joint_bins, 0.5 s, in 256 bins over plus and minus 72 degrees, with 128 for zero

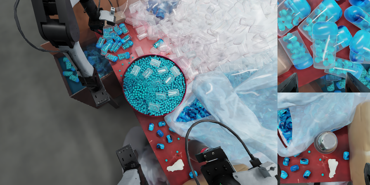R joints -13 77 99 -84 -5 -11, 275 -274 307, 48 -1 -88, 0 -100 1, 98. L joints 60 100 75 -63 7 89, 174 498 83, 12 -4 -99, -48 -88 -2, 57. Camera 118 -70 723, 11 22 -97, 89 -45 0

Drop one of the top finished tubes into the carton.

128 128 128 128 128 128 255 126 131 117 141 128 130 147
